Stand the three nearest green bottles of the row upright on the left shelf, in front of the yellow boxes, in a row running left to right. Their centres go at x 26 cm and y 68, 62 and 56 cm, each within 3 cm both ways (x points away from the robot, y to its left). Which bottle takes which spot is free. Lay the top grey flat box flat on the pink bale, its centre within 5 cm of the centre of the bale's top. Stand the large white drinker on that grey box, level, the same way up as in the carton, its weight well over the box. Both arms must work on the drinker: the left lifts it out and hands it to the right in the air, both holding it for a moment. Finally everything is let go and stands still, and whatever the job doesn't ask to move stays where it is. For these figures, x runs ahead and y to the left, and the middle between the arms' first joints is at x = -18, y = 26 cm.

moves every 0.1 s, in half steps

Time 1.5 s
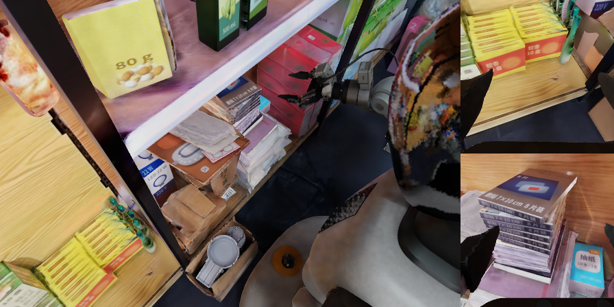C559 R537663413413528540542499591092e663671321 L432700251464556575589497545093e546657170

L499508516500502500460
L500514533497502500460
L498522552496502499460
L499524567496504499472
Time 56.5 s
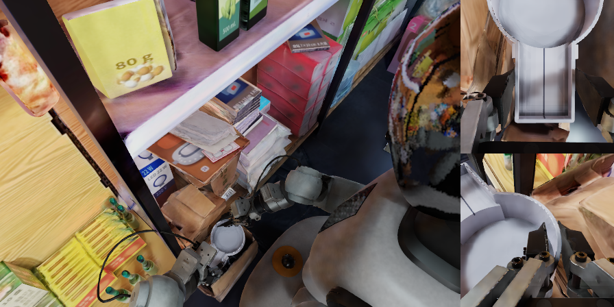C559 R488721322421560484471488595011e633692313 L488723299533582546582499442053e471630180

hold
hold
R500498497
R500498497
R500498497
R500498497
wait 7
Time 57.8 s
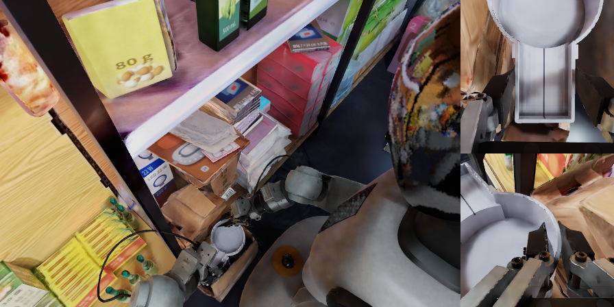C559 R488721322421560483471488595011e633691313 L488723299533582546582499442053e471630180

L497500500500498500520
L497500500500498500520
L497500500499500501518
R500502506 L500500500500500500507
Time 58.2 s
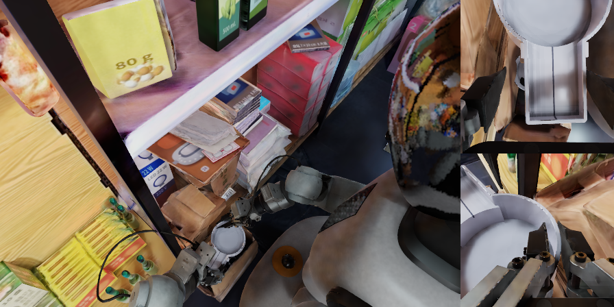C559 R488720321421559482470489595011e633691313 L487724299533583545582499443072e471630180

R502502507 L504498501
R500502506 L506498500
R500502506 L506496500
R500502506 L506496500
R505502510 L503490497
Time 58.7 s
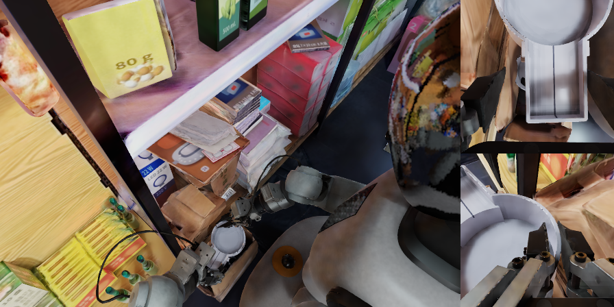C559 R488720321421559482470489595011e634691314 L487723299532583546582499443072e471629180

R506502514 L500484492
R518500530 L500480489
R529496543500504500490 L500478489
R538490556499506501490 L498480490
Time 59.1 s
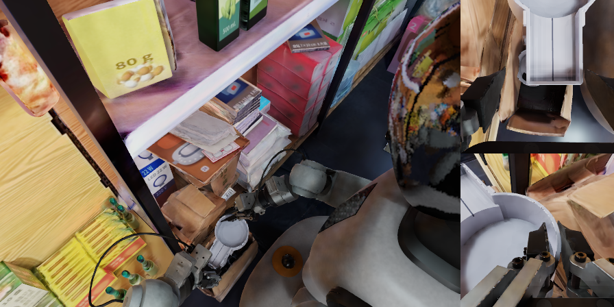C559 R491719327421558482471489595011e637690315 L485720297532583546582499443072e471624179

R541482559496508504490 L502484491
R542480563497508503490 L502486491
R542480563497508503490e536480511 L507484493
R542478566497508503490 L507484493
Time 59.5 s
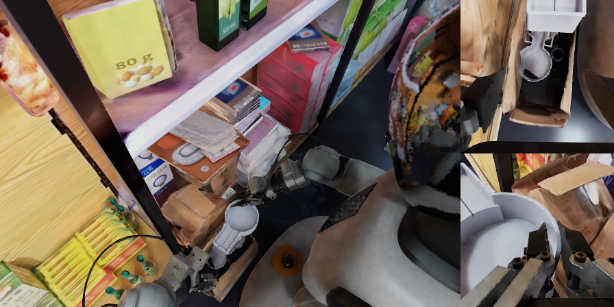C559 R499714337418555483475492597010e644687316 L483718295532583546582500443072e471619178

R542482566497510503490 L507484493
R541478565497510503490 L507484493
R544480565497508503490 L507484493
R541478565497508503490 L507484493
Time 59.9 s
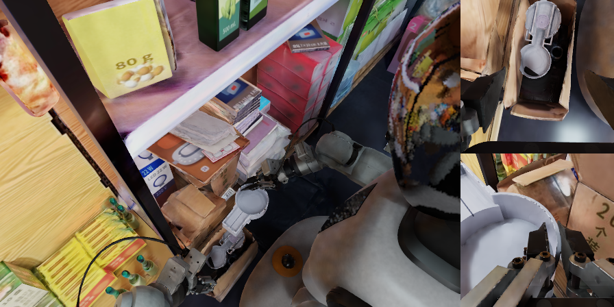C559 R507709349416552486480495598010e649683316 L482715293532583546582500443072e471614178

R544482565497510503490 L507484493
R542478563496510504490 L507484493
R544482565496508502490e523484508 L507486493
R541478565499510501490e520486510 L505488494
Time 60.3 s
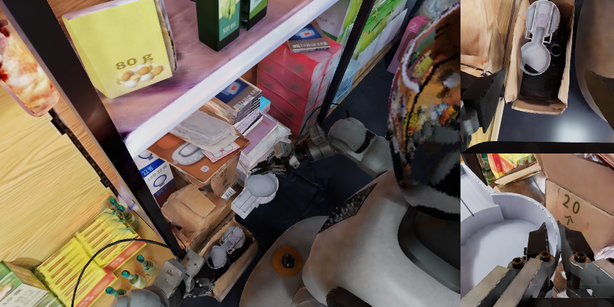C559 R515703360413548488486498599010e652681316 L481713292532583546582500443072e471609177

R541476565499512501490 L507488495
R539472561497510503490 L507488495
R537468561499512501490 L510492498
R535466562500514500490 L513494501
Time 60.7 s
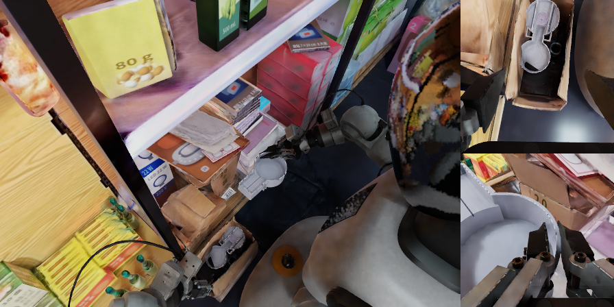C559 R522697371412546493493500600010e654679316 L480712291532583546582500443072e471607177

R525472544501510501490 L511496502
R523470543503510500490 L511496502
R526462548500514500490e513490512 L511496502
R528452555501516501490e515488516 L511496502
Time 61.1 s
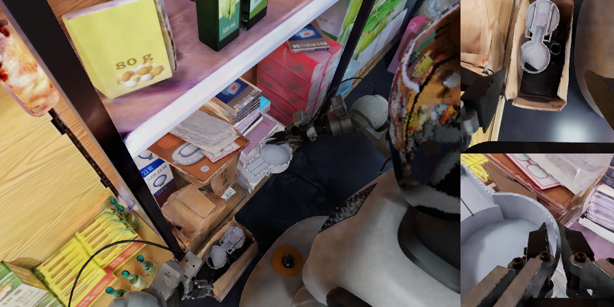C559 R527689380411545500501501600010e655679318 L481712291532583546582500443072e471607177

R521472539503510500490 L511496502
R521472539503510500490 L511496502
R525462547501512499490 L510496501
R528450555503514500490 L506498500
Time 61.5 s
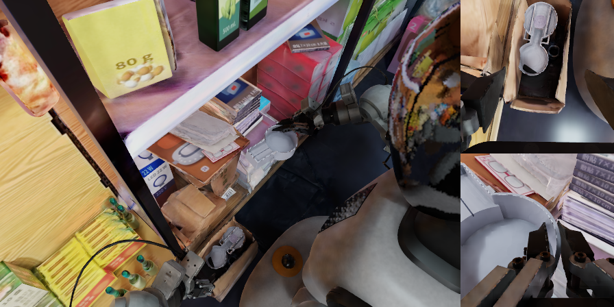C559 R531682388411545507508500600010e656678320 L482711291533583546582499443072e471607177

R519466539501510501490e516486521
R519468539501510501490e522480520
R527464547501512499490
R531454558503516500490
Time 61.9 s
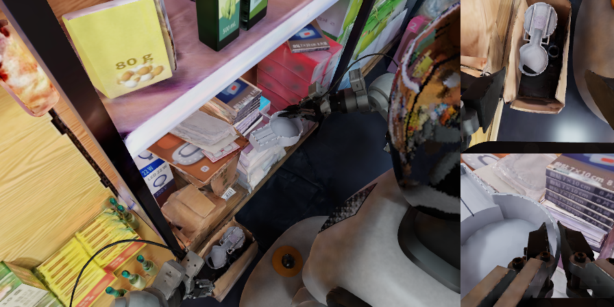C559 R535673396411544513515501599010e659675324 L482711291533583546582499443072e471607177

R520468540503512500490
R523474537503510497490e549444529
R526462546501512499490e554432536
R532458557504514498490
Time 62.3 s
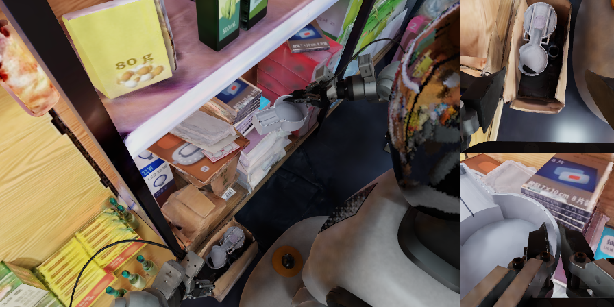C559 R539665403412543520523500597010e668665331 L482711291533583546582499443072e471606177

R523476540501510499490
R523474543501512499490e531452520
R529464551501514499490e536440523
R531462555501514499490
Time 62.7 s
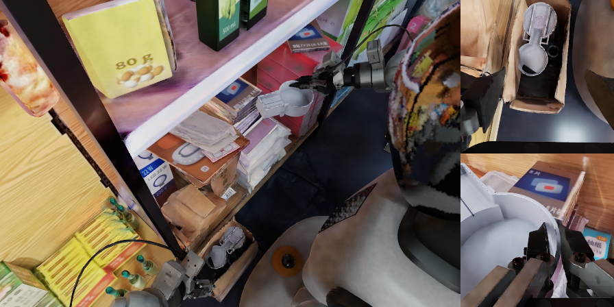C559 R543658411413542527530501595010e673655335 L482711291533582546582499443072e471606177

R532468559501518499490
R534472566501522499490e522454515
R535474568501522499490
R536482571501522499490
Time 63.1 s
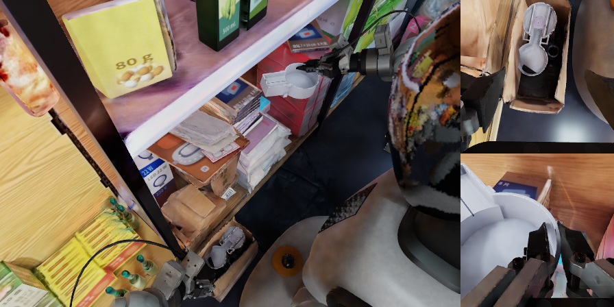C559 R549652423418542539543501590010e677648339 L482711291533582546582499443072e471606177

R536490573500524500490
R534494572500526500490
R534496572500526500490e508472515
R534496572500526500490e508470521
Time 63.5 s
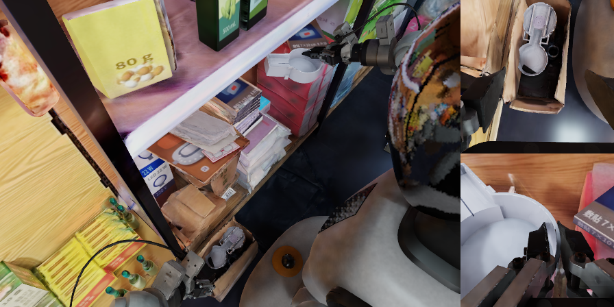C559 R555650437426542552558502581010e678644342 L482711291533582546582499443072e471606177

R536498573500526497490
R534496572499526499490
R533494571500526500490e501472528
R533496571500526500490e506458529
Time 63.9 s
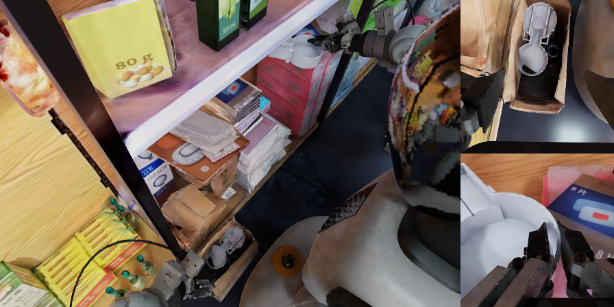C559 R561649451436542565572503569010e677641347 L482711291533582546582499443072e471606177

R536498571500524497490
R536496573500526500490
R534494572500526500490
R531496569500524500490e498452541
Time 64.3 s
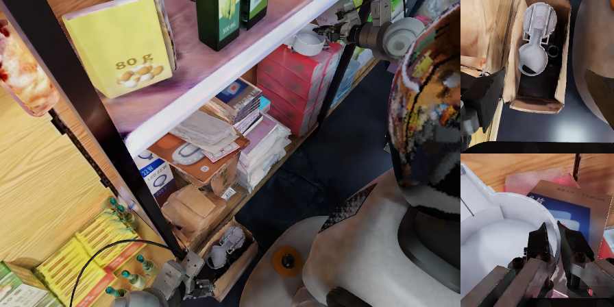C559 R567649465448542574583504555010e676636354 L482711291533582546582499443072e471606177

R531494567500524500490e499444540
R531502558500522497490
R525498547499516499490
R519504536496512499490
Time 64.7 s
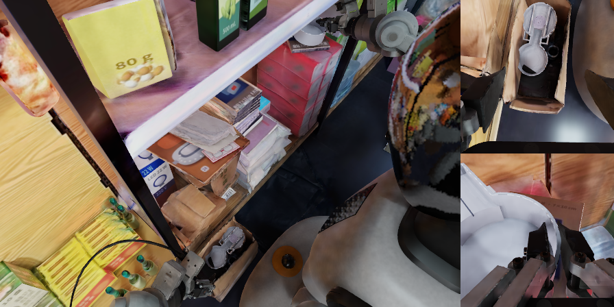C559 R572649475458544580590505544010e675629361 L482711291533582546582499443072e471606177

R518504533496512496490e493470526
R514506526496510496490e494468521
R512502522497508497490
R514502518497506497490
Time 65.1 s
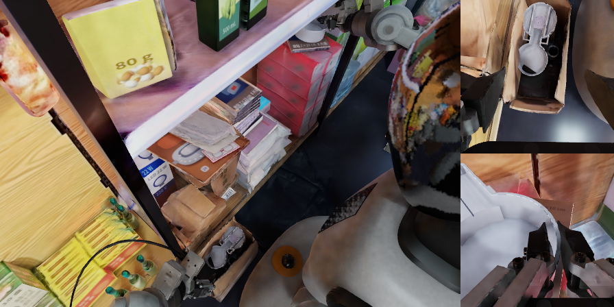C559 R573651479463548580592505539010e674624365 L482711291533582546582499443072e471606177

R510504512497502497490
R507506507496502496490
R506508505493502496490e496478510
R503508506493500496490e498474511
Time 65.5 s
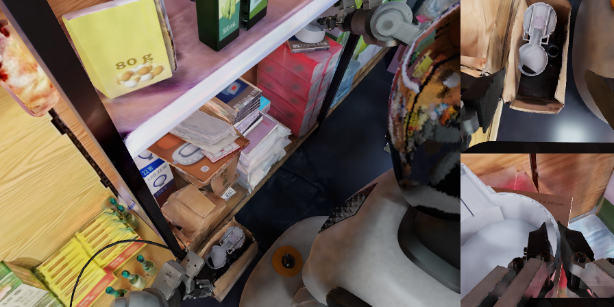C559 R574653479464552578592505539010e673622367 L482711291533582546582499443072e471606177

R507506507496502496490
R506504505
R506498505
R506498505
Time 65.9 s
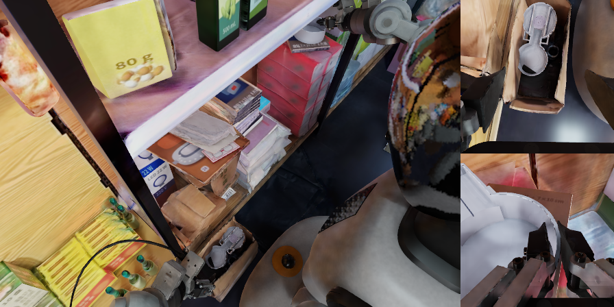C559 R574654479465554577592505538010e673621368 L482711291533582546582499443072e471606177

R506498505
R506498505
R504498504
R504498504
R503498503
R503498503
R503498503
R503496503
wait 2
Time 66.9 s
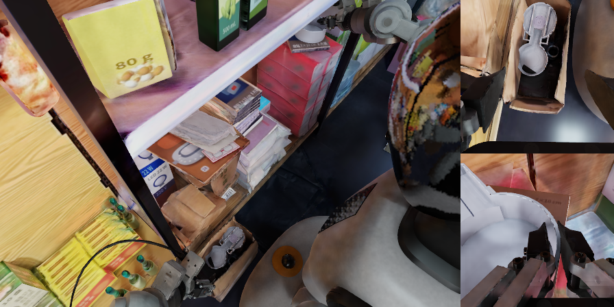C559 R574653480466554577592504538010e673621368 L482711291533582546582499443072e471606177

hold
R501500501500500500516
R501500501500500500516
R500500500500500500514
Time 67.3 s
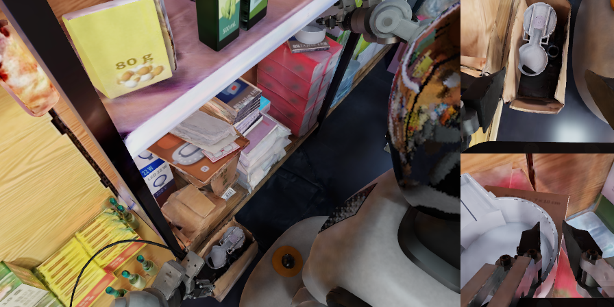C559 R575653480466554577593504538022e673621368 L482711291533582546582499443072e471606177

R500500500500498500505
hold
hold
hold
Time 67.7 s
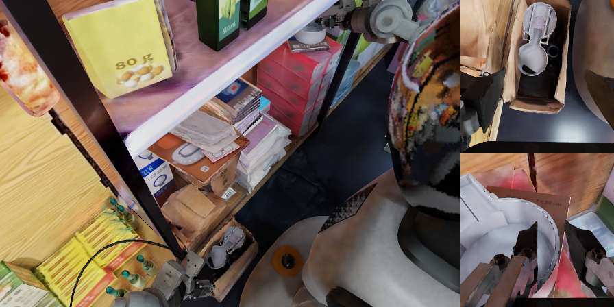C559 R574653480465553577592504539025e673621367 L482711291533582546582499443072e471606177

R503494497507500501500
R503484494511500502500
R502476483520498505500
R503462479531498507500
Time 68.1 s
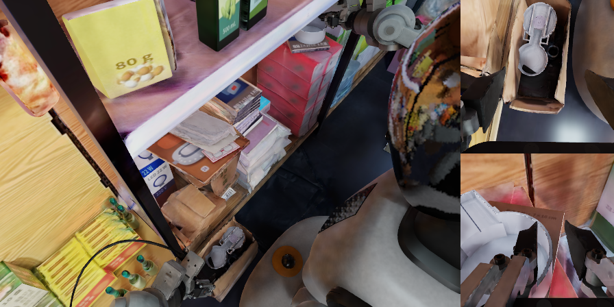C559 R576647480464541584592501539025e675623363 L482711291533582546582499443072e471606177

R512478454523496505500
R514490440511494502500
R511494458506496503500
R507494466e514498461
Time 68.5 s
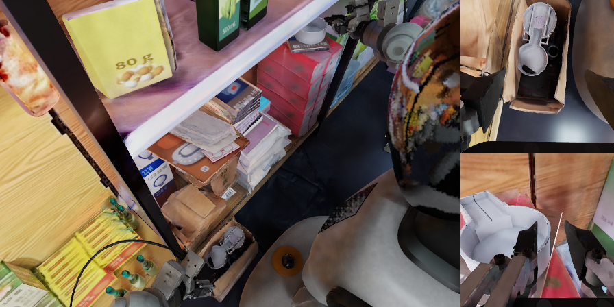C559 R579644471461533586591500541025e680626351 L482711291533582546582499443072e471606177

R511496464501496501500e515496460
R511496464
R512498473501498501500
R502498480
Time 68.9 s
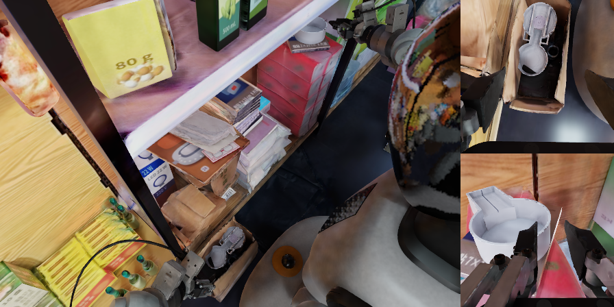C559 R581644465460532586590500543025e682626344 L482711291533582546582499443072e471606177

R504500484
R504498484503498500500
R505498483
R504500484
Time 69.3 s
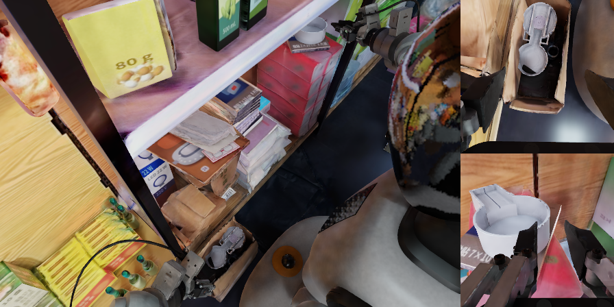C559 R582643463459531586590500543025e683626340 L482711291533582546582499443072e471606177

R502500483
R502500486
R500500492
hold
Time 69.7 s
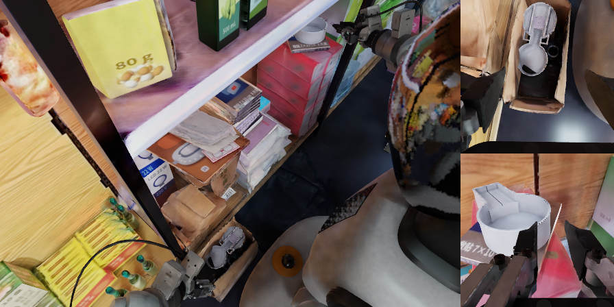C559 R583643461459531586590500543025e684627338 L482711291533582546582499443072e471606177

hold
hold
hold
hold
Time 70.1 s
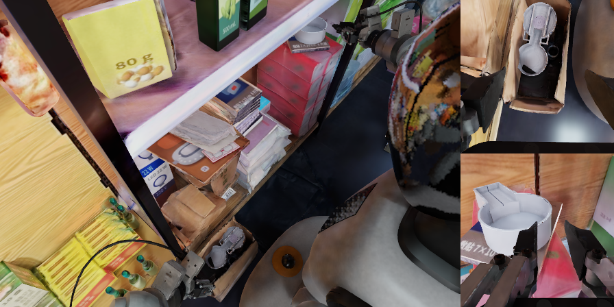C559 R583643461459531586590500543025e684626338 L482711291533582546582499443072e471606177

hold
hold
hold
hold
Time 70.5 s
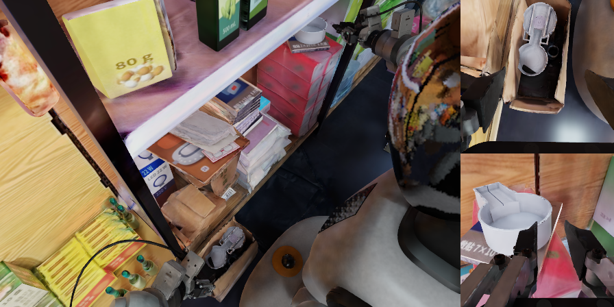C559 R583643461459531586590500543025e684626338 L482711291533582546582499443072e471606177

hold
hold
hold
hold
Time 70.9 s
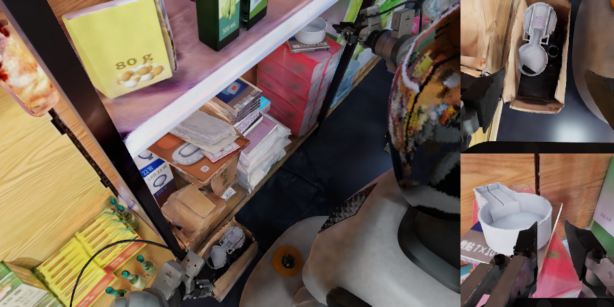C559 R583643461459531586590500543025e684626338 L482711291533582546582499443072e471606177

done
